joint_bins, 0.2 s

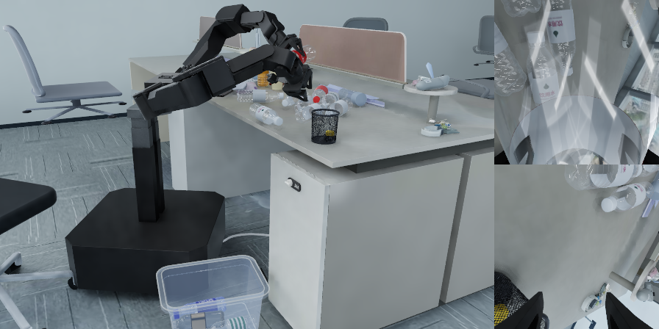R joints -115 50 92 -72 34 47 -59, 565 -291 892, 45 58 -68, 27 63 73, 48. L joints -40 -162 61 75 -118 46 24, 530 27 964, 65 -34 -68, 58 -36 73, 62. Camera 528 -1825 1189, -10 93 -34, 99 11 0

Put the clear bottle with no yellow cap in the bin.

145 140 100 112 75 141 161 129 128 128 128 128 128 128 128 132
